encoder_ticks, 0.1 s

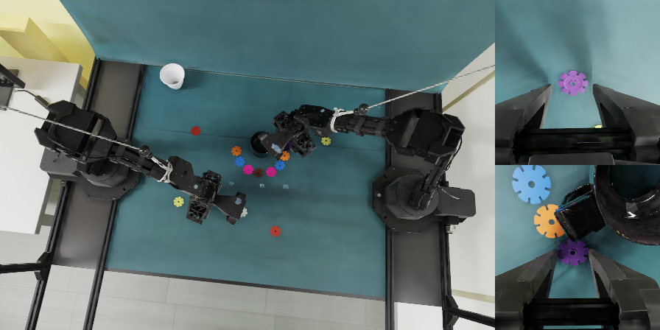R joints -23 20 17 7 51 -73, 144 -93 17, -7 6 -100, 70 71 -1, 31. L joints -13 10 32 -1 48 5, -72 147 20, 0 0 -100, -96 29 1, 42. Camera -217 17 1048, 26 2 -97, 11 -99 1
1782,2275,2246,2130,2628,1217,31,1906,2161,2417,2040,2589,2103,42

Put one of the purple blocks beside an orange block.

1782,2272,2240,2133,2629,1213,26,1906,2161,2417,2040,2589,2103,42
